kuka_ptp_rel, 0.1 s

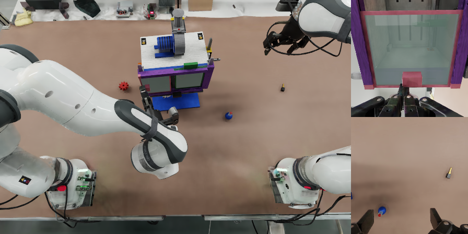R joints 19 -17 -2 -129 0 113 18, 445 -388 331, 0 0 -100, 1 -100 0, 86. L joints -25 28 -64 -136 93 60 -61, 311 160 283, 94 34 -1, 0 -1 -100, 0. Camera -51 23 935, 35 0 -94, 0 -100 -1

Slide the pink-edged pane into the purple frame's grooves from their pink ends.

R: GRIP(86.0)
L: PTP_REL {A1 -0.06, A2 0.03, A3 0.01, A4 0.07, A5 0.00, A6 -0.03, A7 0.03}
L: GRIP(0.0)
